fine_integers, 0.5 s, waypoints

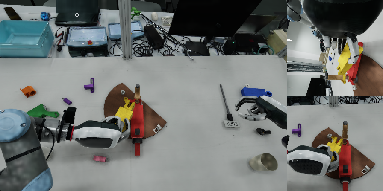R 460 -505 226, 16 97 -20, 95 -21 -24, 38, tips -29 109 192, -30 162 193, -52 159 185, -19 106 114, -62 116 85. L 432 31 194, 45 -23 -86, 45 89 0, 63, tips -66 -92 182, -64 -173 186, -84 -159 173, -37 -102 119, -79 -117 77. Camera 186 -29 844, 50 -7 -86, -6 -100 5
46028,-50542,22605,-15919,-10397,-10542,3786,-2929,10935,19160,-3003,16178,19266,-5154,15931,18496,-1857,10605,11390,-6216,11614,8475,43194,3092,19421,6024,25535,-1629,6337,-6575,-9174,18222,-6396,-17310,18556,-8369,-15901,17286,-3700,-10189,11911,-7948,-11696,7691

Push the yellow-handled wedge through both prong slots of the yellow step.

46021,-50541,22594,-15922,-10387,-10541,4220,-2929,10949,19153,-3005,16147,19254,-5154,15918,18490,-1850,10610,11382,-6215,11615,8474,45510,1799,15070,6019,25539,-1623,1669,-6572,-9157,18228,-6400,-17265,18543,-8369,-15900,17286,-3683,-10196,11894,-7946,-11697,7689
